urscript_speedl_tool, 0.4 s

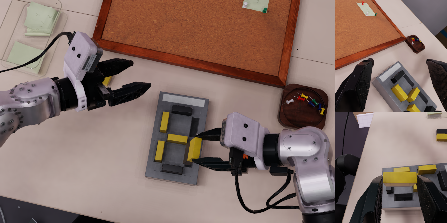R 53 706 111, -89 45 8, 16 15 98, 35. L -53 686 231, 86 35 37, 50 -47 -72, 61. Camera 844, 0 97 24, 100 0 0

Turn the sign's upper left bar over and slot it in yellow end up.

speedl(in_tool([-0.028, 0.008, 0.023, 0.01, -0.30, -0.07]), a=5) # right
rq_move(177) # right
speedl(in_tool([0.006, -0.038, 0.017, 0.28, -0.21, 0.00]), a=5) # left
rq_move(66) # left
